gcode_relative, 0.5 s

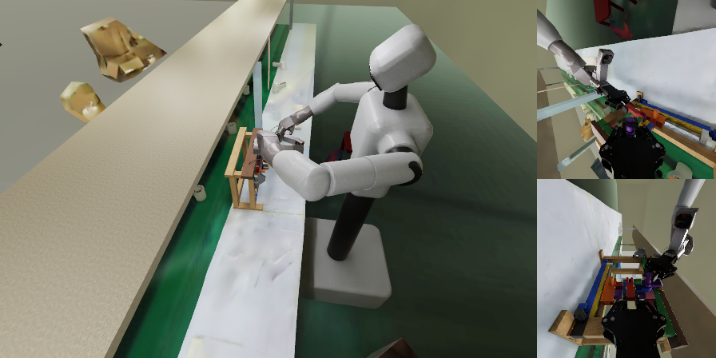R 443 -133 135, 26 97 0, 0 0 100, 16. L 426 -76 190, 4 -70 -71, -3 71 -70, 16. Camera 303 798 906, 10 -70 -71, -99 -15 0

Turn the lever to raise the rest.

T1 G91 G1 X1.2 Y-0.1 Z0.1 A0.0 B-0.3 C0.6 S8.5
T2 G91 G1 X1.8 Y2.2 Z-0.9 A0.2 B-0.2 C0.3 S0.0
